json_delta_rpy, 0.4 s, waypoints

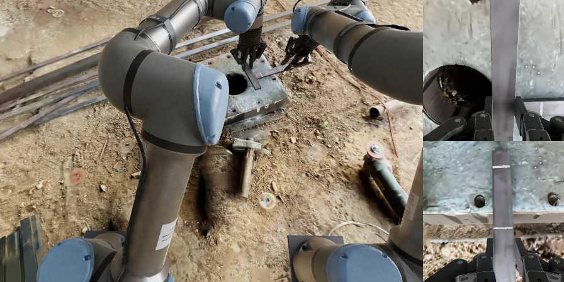R 713 -278 88, -19 46 -87, 92 38 0, 25. L 678 -117 117, -16 -6 -99, 37 -93 0, 25. Camera 56 11 831, 40 0 -92, 2 -100 1

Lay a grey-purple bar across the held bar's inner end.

{"right": {"position": {"x": 0.1, "y": -0.1, "z": 0.2}, "grip": 0.00}, "left": {"position": {"x": -9.1, "y": -55.9, "z": -10.2}, "rotation": {"roll": 0.0, "pitch": 0.5, "yaw": 0.6}, "grip": 0.00}}
